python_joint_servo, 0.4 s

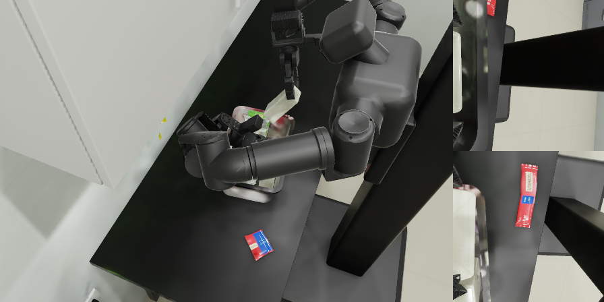R joints 80 -109 -74 -130 -6 -42 70, 198 -127 259, -31 30 -90, -9 94 34, 84. L joints 94 150 55 -90 31 -39 -75, 184 78 131, -79 -11 -60, -14 99 0, 92. Camera 59 803 1167, 23 -55 -80, -92 -39 1
right.servo_j([1.399, -1.910, -1.292, -2.268, -0.113, -0.735, 1.217])
right.gripper.move(0.084)
left.servo_j([1.640, 2.612, 0.966, -1.573, 0.539, -0.684, -1.312])
left.gripper.move(0.092)

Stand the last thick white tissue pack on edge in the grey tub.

right.servo_j([1.405, -2.508, -1.196, -1.892, -0.573, -0.597, 1.484])
right.gripper.move(0.063)
left.servo_j([1.489, 2.479, 0.971, -1.627, 0.685, -0.744, -1.495])
left.gripper.move(0.107)
